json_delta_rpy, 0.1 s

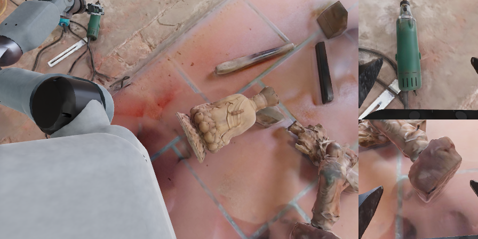R 418 -331 236, 79 21 -58, 26 -97 1, 101. L 29 820 201, 22 40 -89, 89 -45 2, 101. Camera 127 14 1195, 9 23 -97, 94 -34 0

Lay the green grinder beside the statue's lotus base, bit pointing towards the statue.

{"left": {"position": {"x": -2.2, "y": 2.4, "z": -1.2}, "rotation": {"roll": -0.2, "pitch": 0.3, "yaw": 0.5}}}
